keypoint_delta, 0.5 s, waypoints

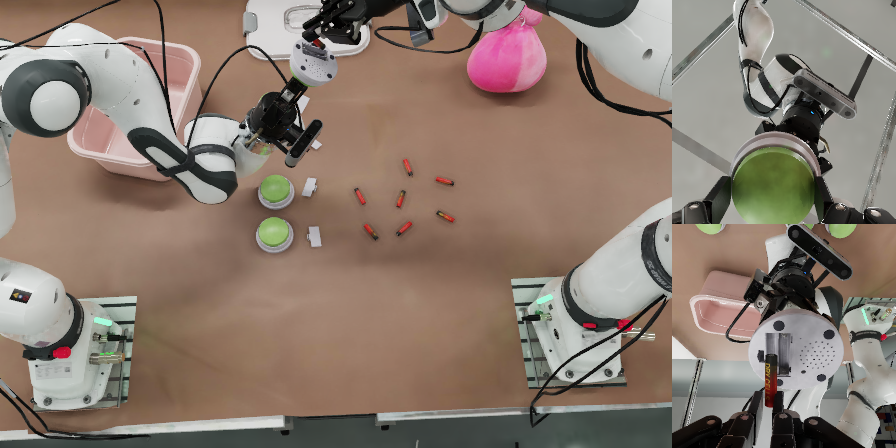R -47 707 637, -81 59 -6, 6 -1 -100, 9. L -57 783 615, 49 -87 3, 42 27 87, 67. Camera 1195, -1 92 39, 100 1 0

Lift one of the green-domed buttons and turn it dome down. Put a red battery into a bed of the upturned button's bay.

R498514499501499493500500511 L500499499484490468517511535
